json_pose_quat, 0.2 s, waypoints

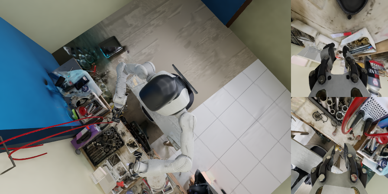R 425 -137 106, 55 27 -79, 60 -78 15, 27. L 573 303 78, 41 -7 -91, -47 84 -27, 22. Camera 242 68 1453, -10 -13 -99, -79 61 0
{"right": {"position": [0.425, -0.137, 0.106], "rotation": [0.034, -0.888, -0.327, -0.323], "gripper": 0.027}, "left": {"position": [0.573, 0.303, 0.078], "rotation": [0.189, -0.269, 0.940, -0.092], "gripper": 0.022}}

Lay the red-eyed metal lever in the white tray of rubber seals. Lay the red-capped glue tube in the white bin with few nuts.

{"right": {"position": [0.424, -0.123, 0.094], "rotation": [0.026, -0.900, -0.309, -0.306], "gripper": 0.025}, "left": {"position": [0.575, 0.301, 0.074], "rotation": [0.182, -0.196, 0.962, -0.062], "gripper": 0.021}}
